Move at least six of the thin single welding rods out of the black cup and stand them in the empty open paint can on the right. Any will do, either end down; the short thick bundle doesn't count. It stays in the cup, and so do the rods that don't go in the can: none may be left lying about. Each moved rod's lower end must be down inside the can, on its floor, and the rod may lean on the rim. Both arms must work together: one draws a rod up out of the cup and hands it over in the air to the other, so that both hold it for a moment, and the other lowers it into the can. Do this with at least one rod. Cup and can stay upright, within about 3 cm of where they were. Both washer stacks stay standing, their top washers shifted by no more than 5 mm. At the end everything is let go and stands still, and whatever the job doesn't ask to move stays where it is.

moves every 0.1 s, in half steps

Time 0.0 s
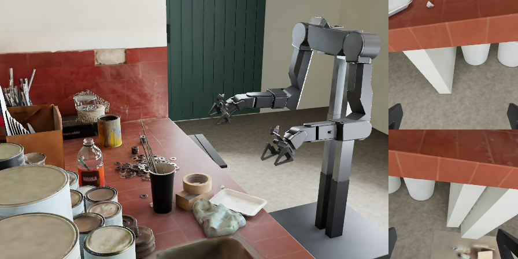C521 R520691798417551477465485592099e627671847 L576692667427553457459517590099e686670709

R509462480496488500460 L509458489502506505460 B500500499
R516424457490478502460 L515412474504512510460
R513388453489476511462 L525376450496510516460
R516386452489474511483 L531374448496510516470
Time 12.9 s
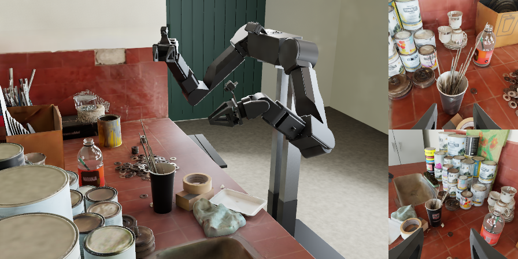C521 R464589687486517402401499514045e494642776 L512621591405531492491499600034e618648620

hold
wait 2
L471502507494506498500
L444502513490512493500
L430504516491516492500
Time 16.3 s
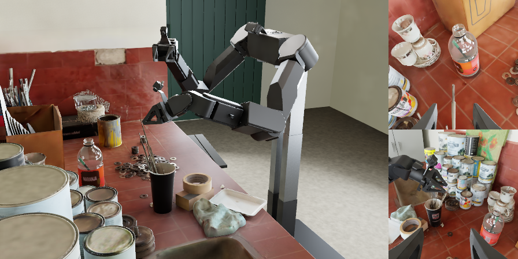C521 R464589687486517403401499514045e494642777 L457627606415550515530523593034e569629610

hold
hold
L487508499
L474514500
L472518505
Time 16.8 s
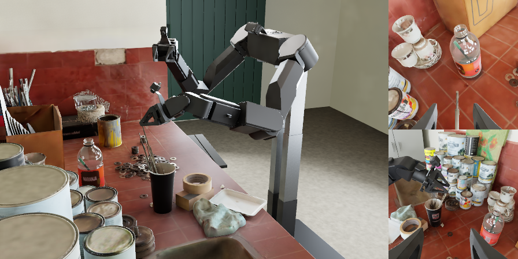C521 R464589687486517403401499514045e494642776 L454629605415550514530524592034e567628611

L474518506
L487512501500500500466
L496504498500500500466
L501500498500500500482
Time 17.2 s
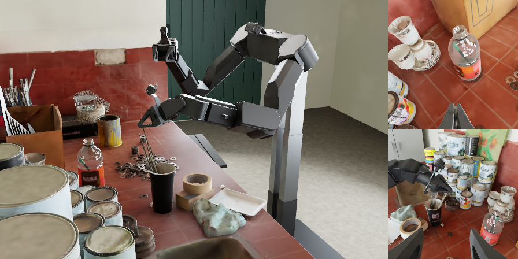C521 R464589687486517403401499514045e494642777 L451631606415550515530524592002e565627612

hold
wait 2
L497486503500500504498
L492472508499500508498
L487436516500500506498
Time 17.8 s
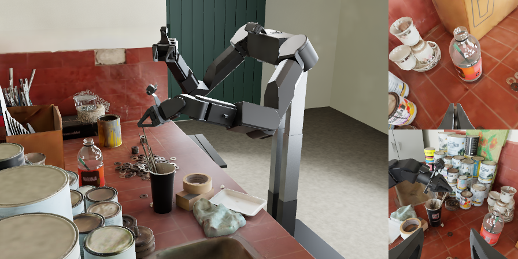C521 R464589687486517403401499514045e494642776 L451630606415550514529523593002e564626612

L480406526
L475370533504504512498
L479368528506502511498
L484376522505500509498
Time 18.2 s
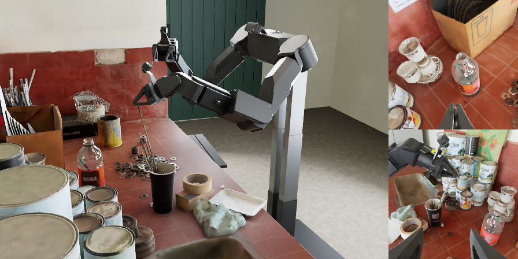C521 R464589687486517402401499514045e494642776 L447609610414548516529522593002e557620612

L483376525505502509498
L487376521507502509498
L492376514509502510498
L497384501511500511498
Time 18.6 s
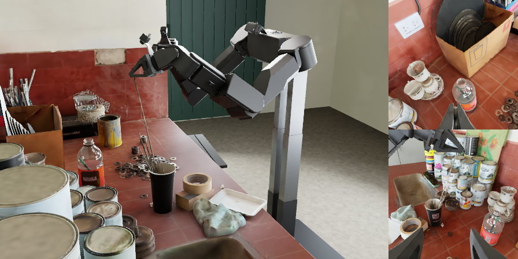C521 R464589687486517402401499514045e494642776 L445585614411542518529519594002e549610613

L502388496512500512498
L503388497513500510498
L503386497511500509498
L503384499512500512498
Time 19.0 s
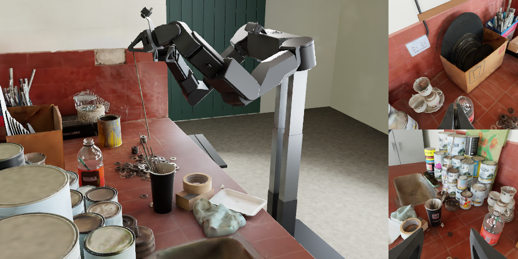C521 R464589687486517402401499514045e494642776 L445563613409535521527514595002e545599613

L502386496513500510498
L501436498508502506498
L500476500
L500504500
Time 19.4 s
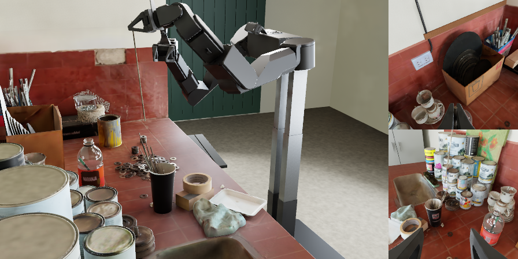C521 R464589687486517402401499514045e494642776 L446548612407530522527512596002e543590613

L497512501
L497510501
L497510501
L497508501
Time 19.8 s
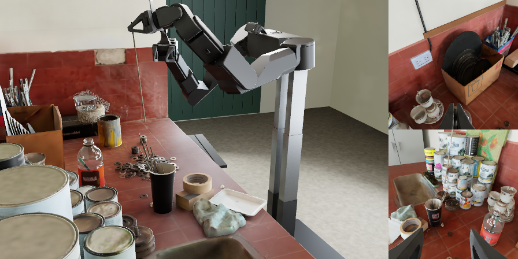C521 R464589687486517402401499514045e494642776 L446549612407530522527511596002e543591613

L499504502
hold
hold
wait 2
R497480492496498500500 L506504526502506501498
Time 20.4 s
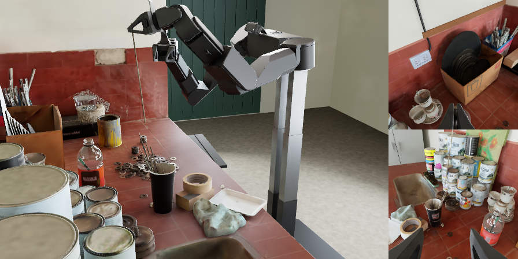C521 R464589686486517402401499514045e494642776 L446550613408530524528510596002e543592614

R496460483491498501500 L511508552506512502498
R496446479488500502500 L513508568502514505498
R500446474488498502500 L515502572501516507498
R497450475488498502500 L519498569503516508498
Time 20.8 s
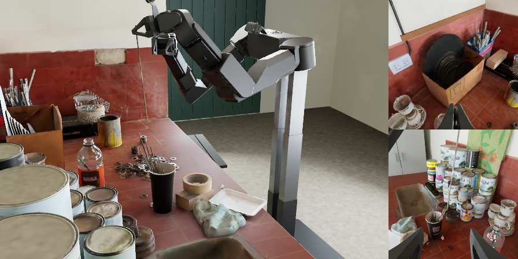C521 R464579683487509401401499513045e491638771 L448553625410527535538506593002e541599617

R492450477489500500500 L519500564504514506498e506522500
R495454472487500499500 L518504566502514505498e510518496
R495454465487500501500 L518510560495512502498
R493472465494500500500 L522506557500512504498
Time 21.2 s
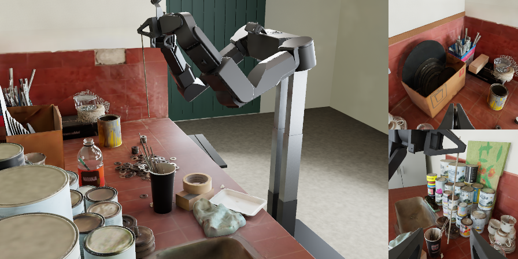C521 R463570678487501401401499513045e489634765 L451554638414523545547503588002e541604618

R493482465 L517506562502514505498
R494494463 L517508574502518505498e502520505
R497498460 L515506572502516505498e504514502
R497502460 L518510564498512504498
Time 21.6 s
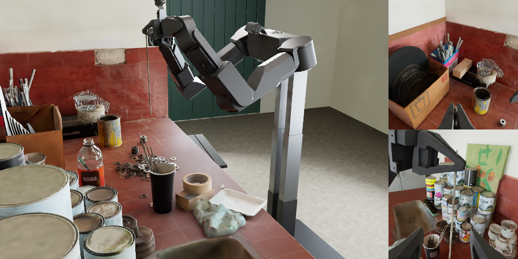C521 R461568671487500401401499513045e487631760 L453556651419519555556501583002e540608620

R497504462 L519510558500512504498
R498504473 L512506544500510504498
R499504478 L510502543501508503498
R499502478 L510502537501508503498e504500495
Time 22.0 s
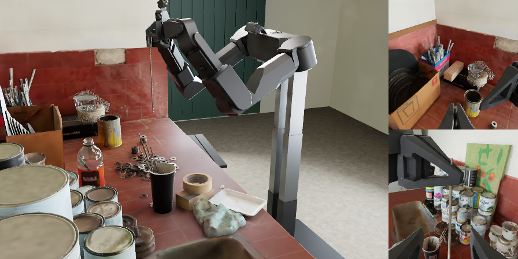C521 R460568667486501401401500514045e487630757 L455557659422515561561499579002e540612622

R502500475 L512504540498510504498e505498493
R504500480 L508510527496504500498
R503502484 L509504515
R500502485e495490502 L508502516
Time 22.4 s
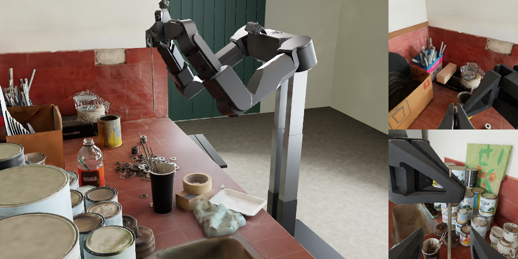C521 R460568664487500401401500513045e487629756 L456558663424515563564499577002e540612622

R501502483e493490501 L507502518
R501504487 L506502518
R497502488 L503502514e506494492
R497504486 L501500507e507490490
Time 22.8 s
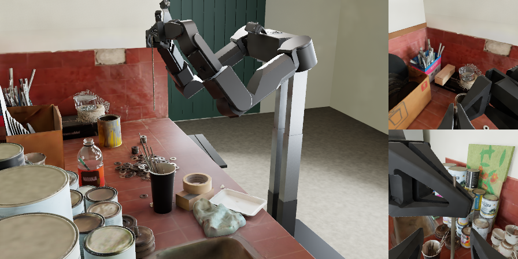C521 R460568662487500401401499513045e486628755 L457559666424514564564499577002e540613622

R497504488 L504500502
R499502491500500500460 L505494493
R501502492500500500460 L504494495
R503502493500500500470e497494503 L503496497
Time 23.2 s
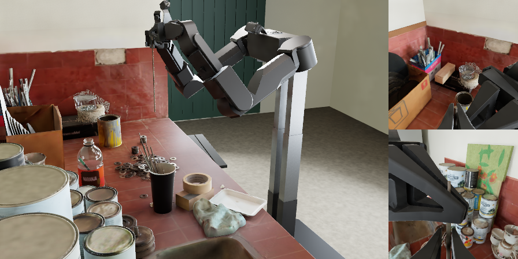C521 R459568661486500401401500514006e486628755 L457559666424515563564499577002e541613622

R503502493500498500491e497494503
R506502496
R506502496 L500502506
R505500498 L500502504
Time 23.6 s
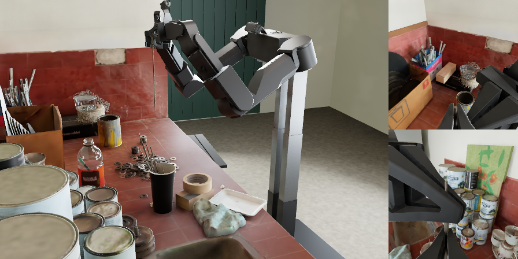C521 R459568661487500401401500513002e486627755 L457559665424515563564499577002e541612621

R505500498
R505500498
R503500497
hold
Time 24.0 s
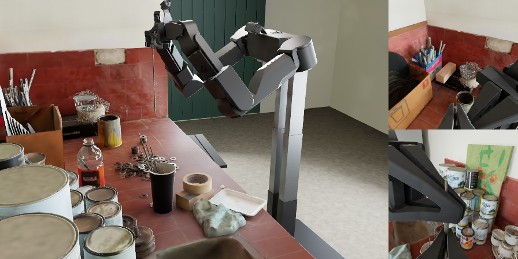C521 R459568661487500401401500513002e486627755 L457559665424515563564500577002e541612621

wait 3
L499500502500500500522
L499500502500500500522
L500498500500500500516
R492494508 L501494498
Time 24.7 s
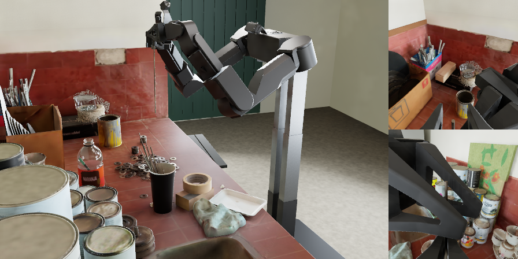C521 R461569660488501401401498512002e486627755 L457560666424516563564500577023e541612621

R493496506 L501496498
R496496505
R496496505
R477502525501508498499 L520500478
R461510542501514498499 L541502459
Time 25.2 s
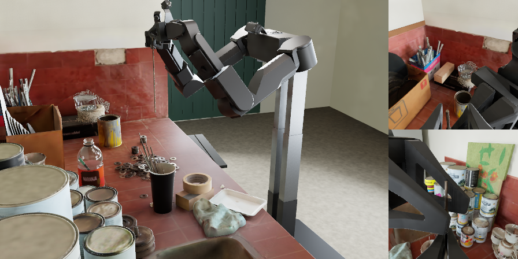C521 R459568661486501401401500514002e486627756 L459558666425515564565500576023e542613620

R451514553500516500499 L549512440498492499500
R447522560502516501499 L544534432498486495500
R449522559502516501499 L537546442498484495500
R453520556502516501499 L531546446498482495500e565524464
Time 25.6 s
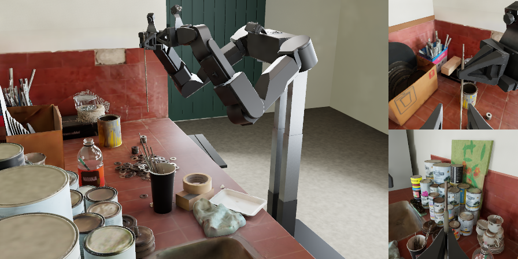C521 R449571671476502403403501524002e485629763 L467564655420517558558499581023e552618615

R454518557502516501499 L528550444497480492500e568518463
R452518558502518501499 L529556443495482491500
R452518558502518501499 L527556451497482492500
R454520559503516499499 L526556448497480492500
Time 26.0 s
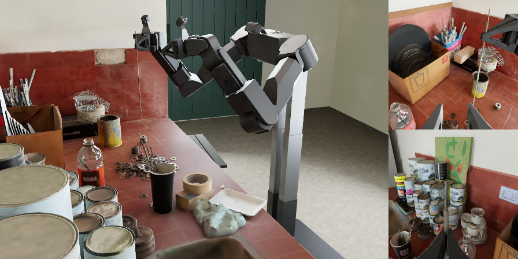C521 R440574681466503406406501534002e486630770 L472574645415523547547497588023e563623610

R452520558503516499499 L530548445496482494500
R449520559503516499499 L530550443497482492500
R449522559503516499499 L529552443497480492500
R443528558505518498499 L528552444497480492500
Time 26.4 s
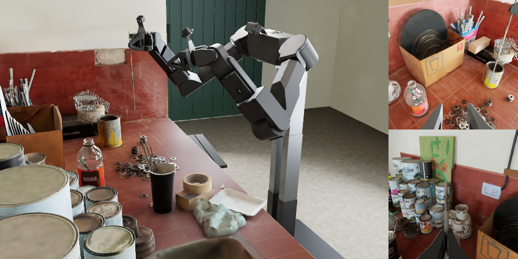C521 R432576691457503410410500543002e486631776 L477583635411527535536497593023e574627608

R443532558505518498499 L530550445497482492500e563510483
R444530557503518497499 L530550445497482492500e565508486
R445530559504518495499 L530552443495480491500
R445530559503516497499 L529550447497482492500
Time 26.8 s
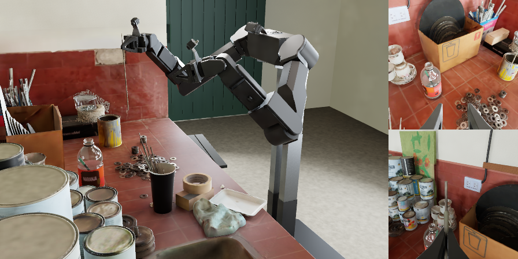C521 R423579700448504414414500552002e486631782 L482593625408532524524497597023e584630606

R444528561503518497499 L529550447497482492500
R442532560504518495499 L529550441497480492500
R445530557503516497499 L530552445499480491500
R444532561504518495499 L530552445498480490500
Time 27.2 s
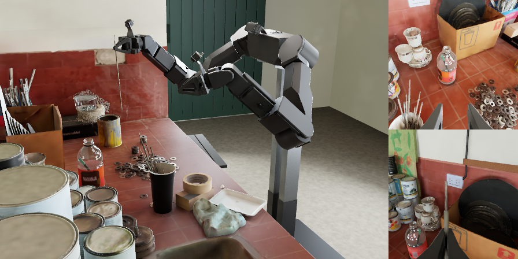C521 R414581709441505419419500559002e487630786 L486602616408536513512496599023e593632606

R445532564504518495499 L531550446497482492500
R446530562503518497499 L532548444497482492500
R446532562504518495499 L532550444497482492500
R447532560504516495499 L530550445497482492500
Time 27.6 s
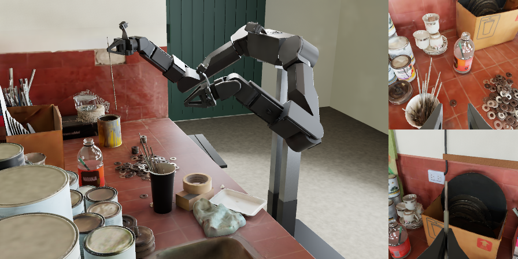C521 R404585720432506427427500568002e487629791 L492612605408540500499498600023e602634606

R449526559503516497499 L529548447498482490500
R456524553503514497499 L525542452498484490500
R464516544503512497499 L520534457499486493500
R477510529503508499499 L513524469500490496500
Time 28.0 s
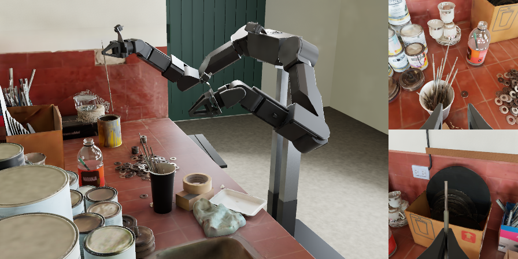C521 R397590727427508432432501573002e487628794 L496618599410543492491499600023e607635607

R480504526502506501499 L513524469500492496500
R479502528503508499499 L513522469498492495500
R478504532503508499499 L516524468499490493500
R482502527502506501499 L513520473500492494500
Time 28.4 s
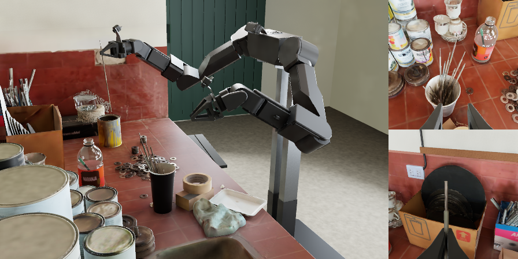C521 R395590729426509434434501575002e487628794 L497621597411544489488500599023e609635608

R482504527502506501499 L511518474500492496500
R483502525503506499499 L512518472500492496500
R483502525503506499499 L513520473500492496500
R485500526502506501499e499498502 L512520472498492495500
